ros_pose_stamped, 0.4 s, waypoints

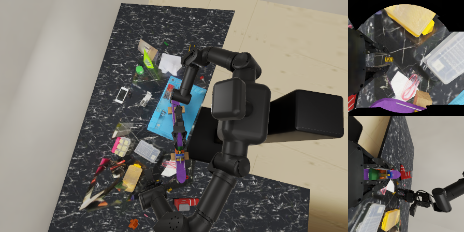R 212 201 133, -26 93 -27, 96 27 0, 34. L 304 458 27, -5 -4 -100, -87 -50 7, 40. Camera 245 211 1259, 4 -19 -98, -98 -21 0
right_pose: {position: {x: 0.2118, y: 0.2008, z: 0.1326}, orientation: {x: -0.481, y: -0.636, z: -0.364, w: 0.482}}
right_gripper: {position: 0.0337}
left_pose: {position: {x: 0.3035, y: 0.4579, z: 0.0271}, orientation: {x: 0.865, y: -0.501, z: -0.014, w: 0.031}}
left_gripper: {position: 0.0402}

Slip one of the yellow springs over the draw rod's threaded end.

right_pose: {position: {x: 0.2118, y: 0.2007, z: 0.1323}, orientation: {x: -0.481, y: -0.636, z: -0.364, w: 0.482}}
right_gripper: {position: 0.0340}
left_pose: {position: {x: 0.3033, y: 0.4578, z: 0.0181}, orientation: {x: 0.865, y: -0.500, z: -0.014, w: 0.031}}
left_gripper: {position: 0.0407}
